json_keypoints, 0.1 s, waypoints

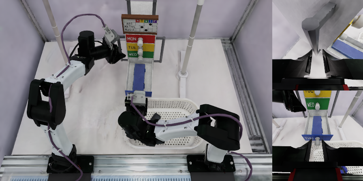R 250 8 174, 100 -7 -6, -7 -100 -1, 36. L 476 82 211, 51 -82 -26, -86 -51 -7, 36. Camera -175 0 944, 51 2 -86, 0 -100 -2
{"right": {"points": [130.7, 16.8, 181.1, 252.2, 36.1, 174.1, 248.1, -20.1, 173.4]}, "left": {"points": [414.8, 180.3, 241.9, 452.0, 67.6, 208.6, 499.8, 96.0, 212.4]}}

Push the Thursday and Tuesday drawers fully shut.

{"right": {"points": [138.4, 10.7, 165.3, 259.0, 34.0, 155.9, 256.8, -22.1, 156.6]}, "left": {"points": [417.2, 179.2, 247.3, 457.7, 67.4, 215.0, 505.1, 97.4, 219.5]}}
